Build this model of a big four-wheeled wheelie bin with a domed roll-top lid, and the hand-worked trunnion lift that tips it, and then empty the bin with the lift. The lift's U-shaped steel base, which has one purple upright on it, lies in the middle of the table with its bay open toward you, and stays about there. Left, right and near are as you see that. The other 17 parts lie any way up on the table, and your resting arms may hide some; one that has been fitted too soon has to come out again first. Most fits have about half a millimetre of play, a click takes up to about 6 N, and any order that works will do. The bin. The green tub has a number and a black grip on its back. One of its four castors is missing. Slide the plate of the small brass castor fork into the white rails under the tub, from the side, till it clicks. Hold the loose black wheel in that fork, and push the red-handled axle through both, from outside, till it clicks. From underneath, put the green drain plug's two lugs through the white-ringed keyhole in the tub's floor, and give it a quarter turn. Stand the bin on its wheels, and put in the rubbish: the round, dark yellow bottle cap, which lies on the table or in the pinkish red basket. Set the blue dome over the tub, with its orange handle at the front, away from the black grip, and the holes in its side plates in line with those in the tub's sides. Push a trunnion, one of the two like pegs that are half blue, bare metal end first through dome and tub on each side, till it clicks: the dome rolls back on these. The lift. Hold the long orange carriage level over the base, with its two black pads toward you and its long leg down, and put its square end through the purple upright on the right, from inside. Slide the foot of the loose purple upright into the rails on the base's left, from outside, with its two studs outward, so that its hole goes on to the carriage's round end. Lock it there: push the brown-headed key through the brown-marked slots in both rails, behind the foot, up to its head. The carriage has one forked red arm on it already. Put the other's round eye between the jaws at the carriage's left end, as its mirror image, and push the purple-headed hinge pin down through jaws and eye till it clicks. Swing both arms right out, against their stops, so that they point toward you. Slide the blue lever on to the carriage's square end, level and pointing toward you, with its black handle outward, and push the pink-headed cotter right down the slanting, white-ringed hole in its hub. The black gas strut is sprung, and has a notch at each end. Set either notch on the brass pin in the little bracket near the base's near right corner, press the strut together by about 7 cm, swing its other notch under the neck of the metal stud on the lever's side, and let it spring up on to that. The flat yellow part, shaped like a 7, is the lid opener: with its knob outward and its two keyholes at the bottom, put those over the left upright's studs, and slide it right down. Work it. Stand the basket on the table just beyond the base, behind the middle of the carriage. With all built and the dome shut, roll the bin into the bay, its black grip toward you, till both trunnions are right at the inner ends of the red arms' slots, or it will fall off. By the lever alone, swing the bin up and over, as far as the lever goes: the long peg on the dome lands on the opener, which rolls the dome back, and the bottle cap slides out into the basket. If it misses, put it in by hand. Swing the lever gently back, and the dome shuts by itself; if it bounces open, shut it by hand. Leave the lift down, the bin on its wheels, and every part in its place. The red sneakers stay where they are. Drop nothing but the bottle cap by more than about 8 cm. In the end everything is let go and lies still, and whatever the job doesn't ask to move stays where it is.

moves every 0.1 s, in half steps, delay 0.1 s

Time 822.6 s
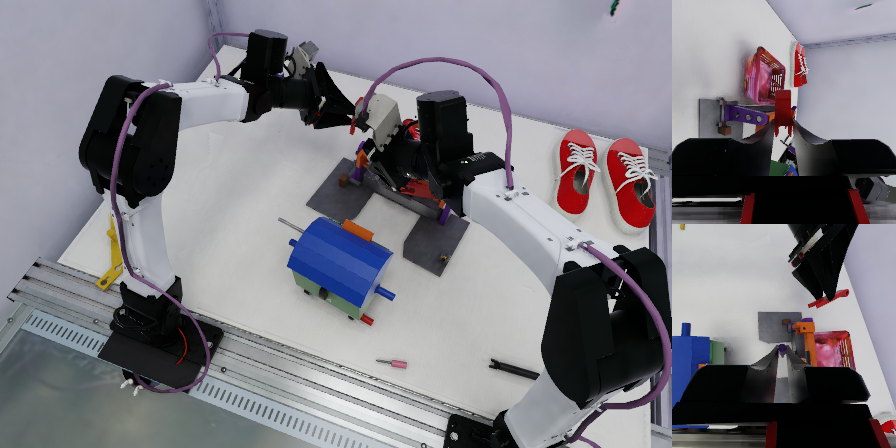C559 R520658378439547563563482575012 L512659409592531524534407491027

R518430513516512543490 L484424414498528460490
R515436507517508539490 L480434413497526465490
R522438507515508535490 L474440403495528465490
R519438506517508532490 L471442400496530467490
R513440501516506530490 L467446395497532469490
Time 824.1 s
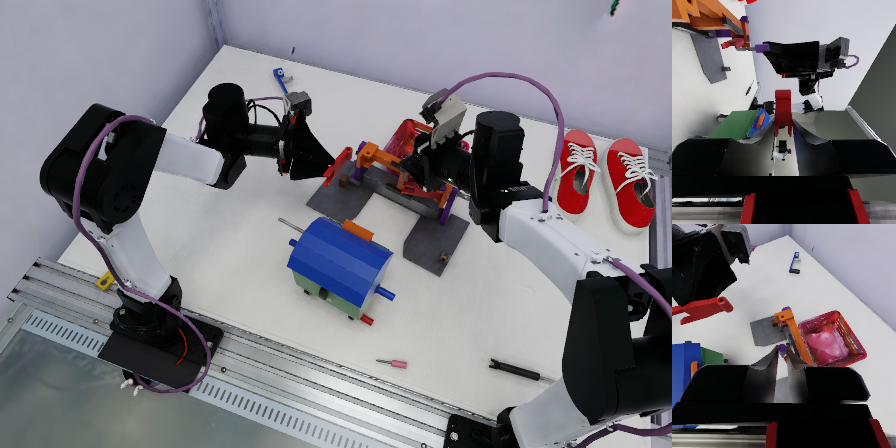C559 R533656380441531574579502562012 L502652372599499484500400504027

R493450498517496511490 L520582524503506497490
R493450498517496511490 L520572524509504495490
R493450498514496510490 L516548513514504492490
R491450499514496510490 L515540507514504492490
R490452497514496510490 L514536503514504492490
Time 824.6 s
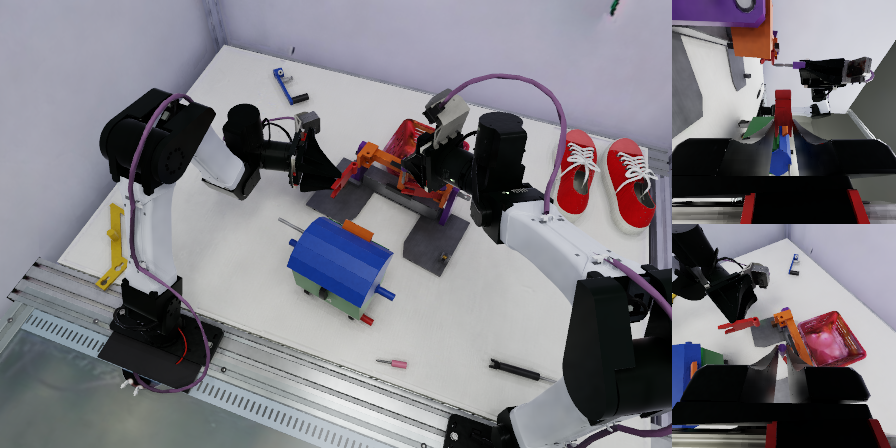C559 R533656380441530575579502562013 L506670378599500483501400509027

R490452497514496510490 L511534502513504495490
R490452497514496510490 L510530505509504496490
R490450497516496509490 L508520505509502496490
R490452497516496509490 L509514507511502496490
R491454499515496507490 L508512503509502496490
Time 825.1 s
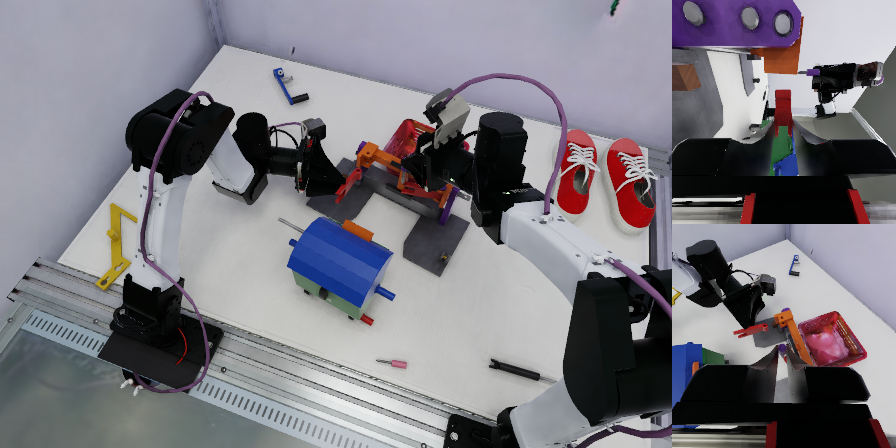C559 R533655380440529575579503562013 L508676380598500482501400507027

R491462499513496506490 L508506503509502496490
R491468499510496505490 L507502506509502496490
R494468500510498505490 L508498510509502496490
R494468500510498505490 L506498504507502497490
R494468500510498505490 L503500503506502498490
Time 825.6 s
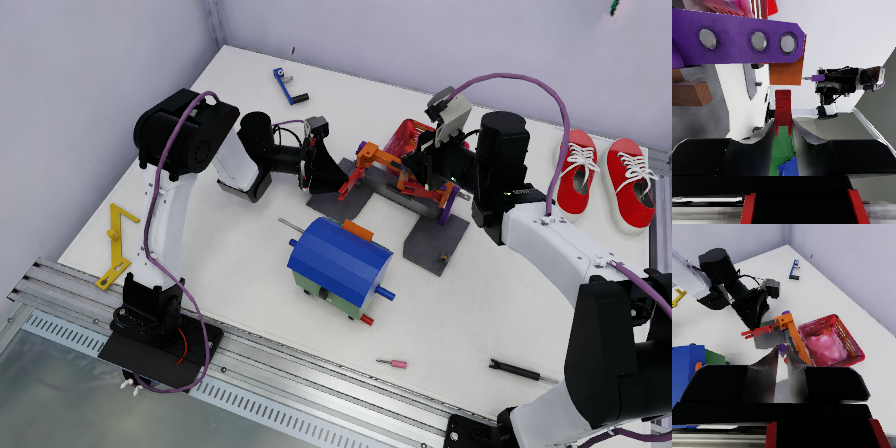C559 R533654380440527575579502562013 L509677383598499482500400505027

R493468498510496505490 L503502501
R493468498510496505490
R494470500510498505490
R494474500508498505490 L500500494
R494476500508498503490 L500500494
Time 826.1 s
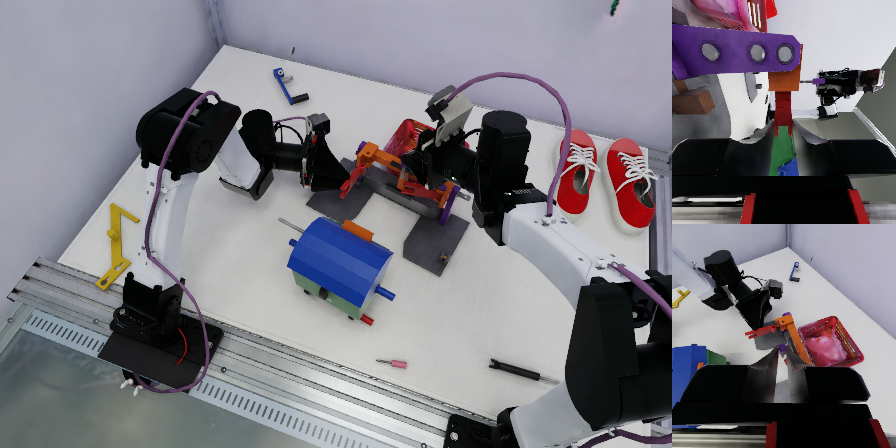C559 R532653380440526575578502562013 L510677384598499482499400504027

R496478500508498503490 L500500494
R496480500508498503490 L500500494
R496478500508498503490 L500500494
R496480500508498503490 L500500494
R496480500506498504490 L500500494
R496480500506498504490 L498500494
R496480500506498504490 L498500494
R496480500506498504490 L499500496
R496480500505498502490 L499500496
R496482500507498502490 L499500496
R496482500507498502490 L499500496
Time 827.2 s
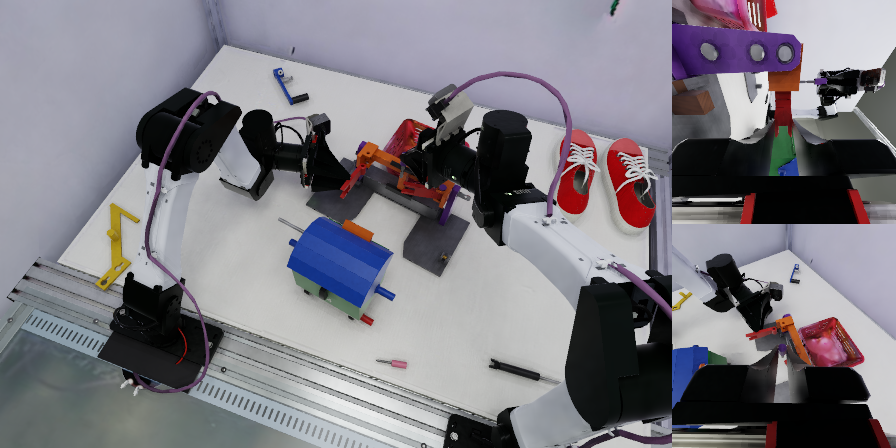C559 R532652380439525575578502562013 L510677384598499482499400504027

R496484500505498502490 L499500496
R497484499505498502490 L499500496
R497484499
R497484499
R497484499
R497486499
R498486501
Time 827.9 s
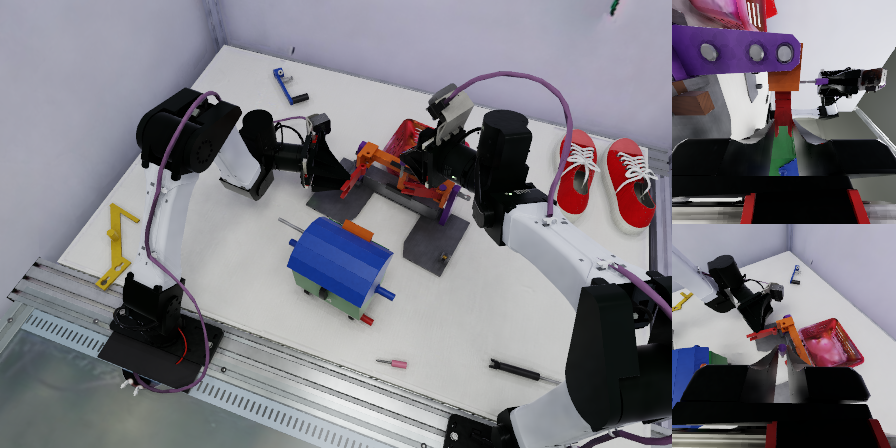C559 R532651379439524575578502563013 L510677383598499482499400503027

R498492501
hold
hold
hold
hold
L501498502
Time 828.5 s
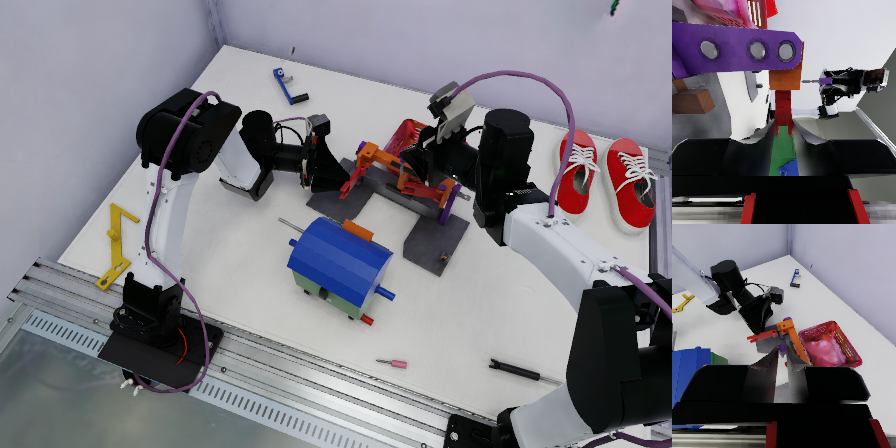C559 R532650380438523575578501563013 L510677383598499482499400504027

L501498504
L503498507502502499490
L504498509
L505496513502504499490
L506496517
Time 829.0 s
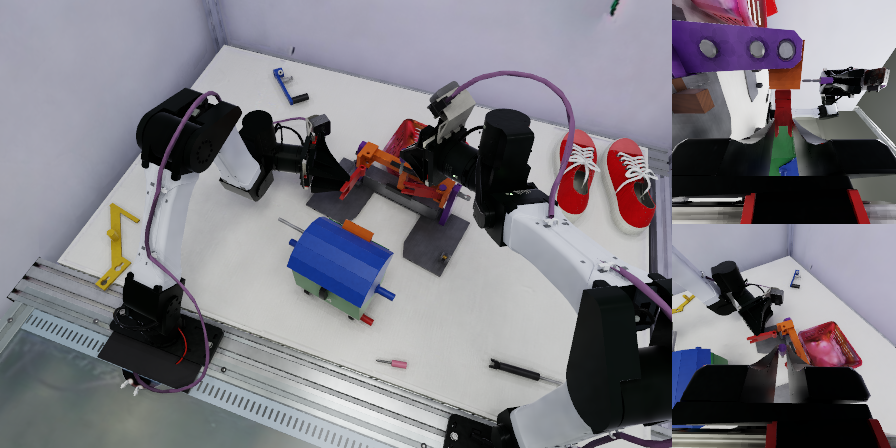C559 R532650380438522575578501563012 L510677383598499481499400503027

L507496519
L506500517
L504506516
L504506516
L503506514
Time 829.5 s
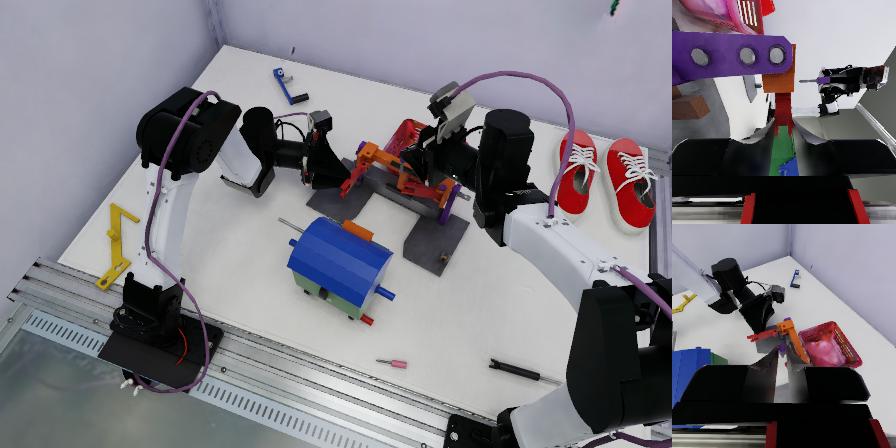C559 R532650380438522575578501563013 L510676384598498480498400501027

L503508514
L503508514
L503508514
L503508514
L503508514
L503508514
L502506512
L501506508
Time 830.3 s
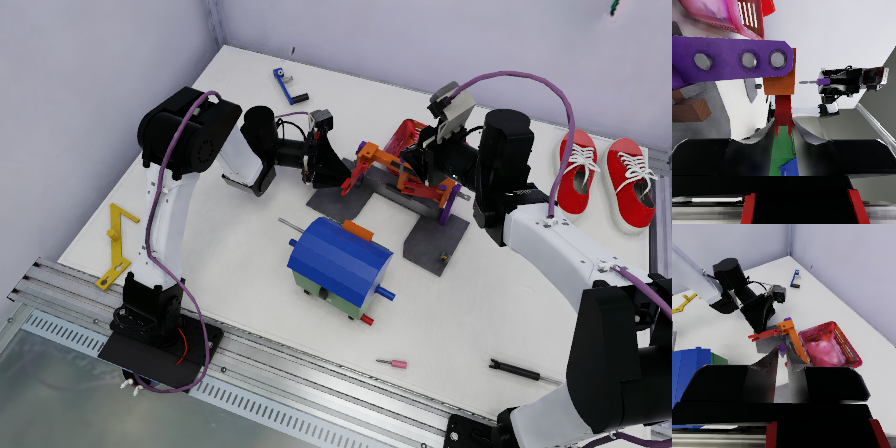C559 R532650380438522575578501563013 L511676385598498479499400502027

L501502504
L501500504
L501500504
L500500504
L500500504
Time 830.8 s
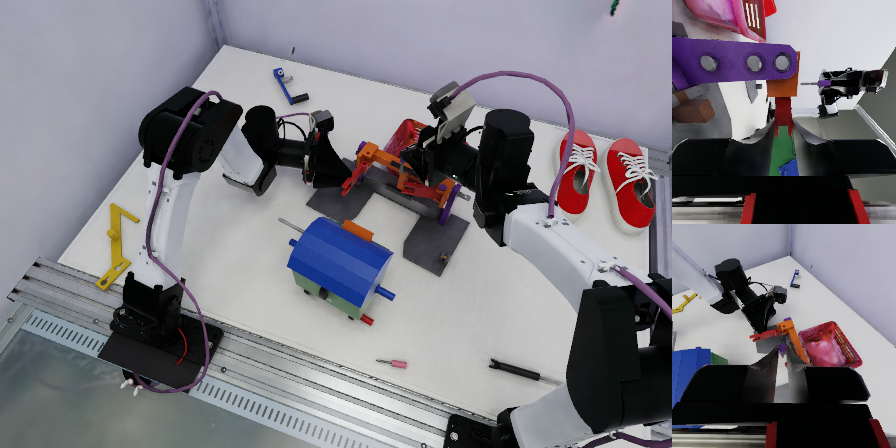C559 R532650380438522575578501563013 L511676385598499479499400503027

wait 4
L498500501
L497502499
hold
hold
L498500501
L501502504
L502502506
L504500509
L504498511
L504498511
L504498511
L502500510
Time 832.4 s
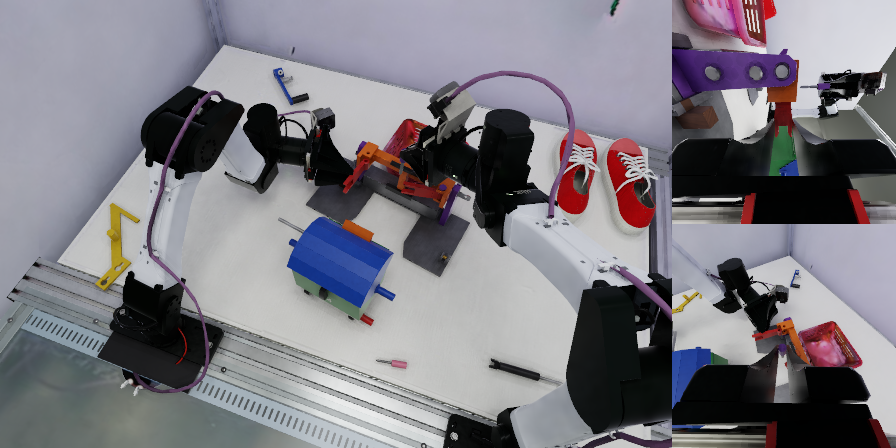C559 R532650380438522575578501563013 L512677387598498479499400502027

L502500512
L502500512
L502500512
L502500512500502500490
L502500512
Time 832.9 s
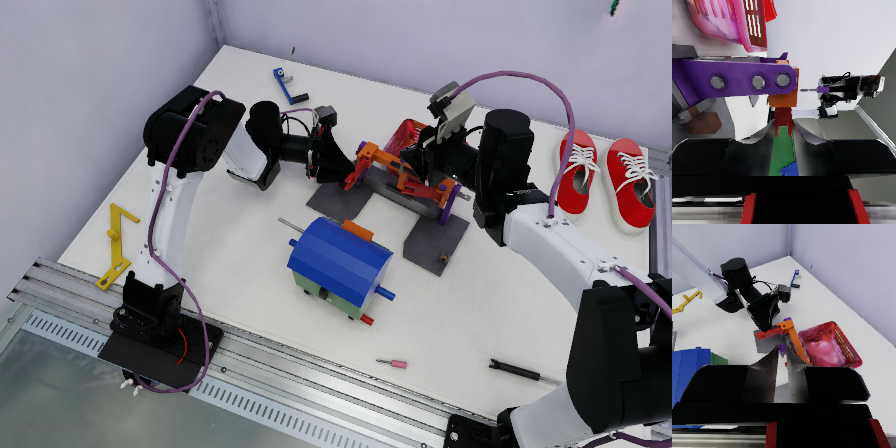C559 R532650380438522575578501563013 L512677388598498479499400502027

L502498512
L501500508
L498500505
L497500503
hold
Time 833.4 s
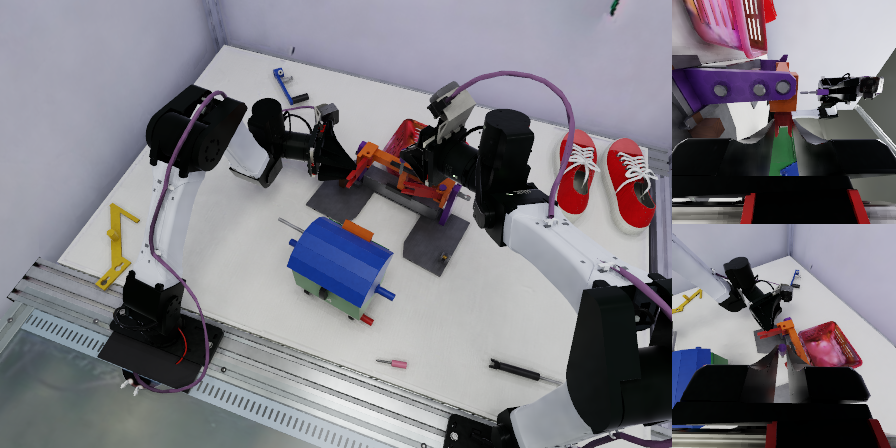C559 R532650380438522575578501563013 L513677390598498478499400502027

L497498503
L497498503
L497498503
L497498503
L497498503
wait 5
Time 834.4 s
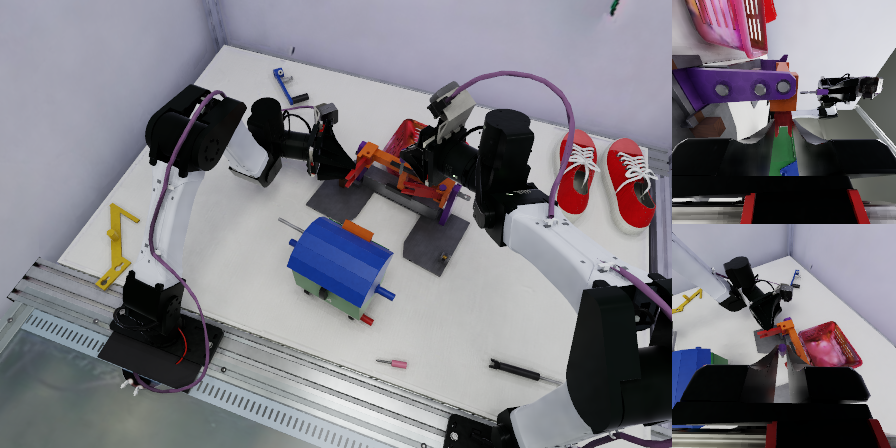C559 R532650380438522575578502563013 L513677390598498478499400502027

hold
R495500508
R489500515
R479500529502500499490
R471498543
R457488557506502498490
R451478562508502499490
R463474550508504499490
R471478547508506499490
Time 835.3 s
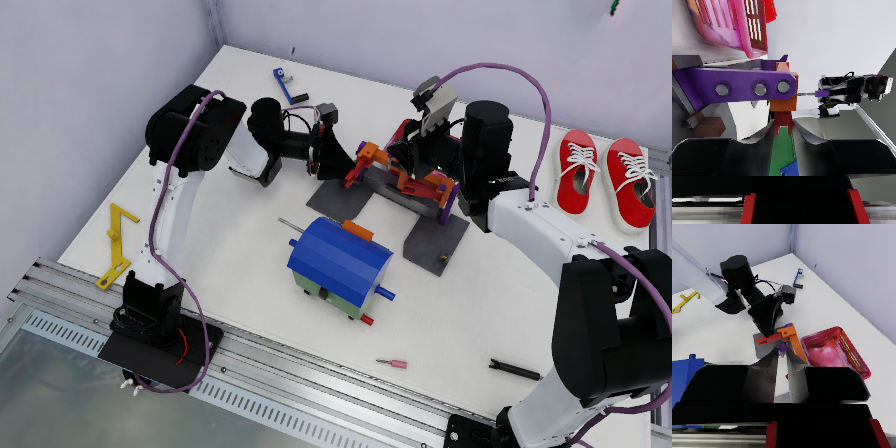C559 R525653386437524574576502565013 L513677390598498478499400502027

R477482545506506500490
R474480544506506500490
R474484540506504500490
R477486535506504500490
R480488531506504500490
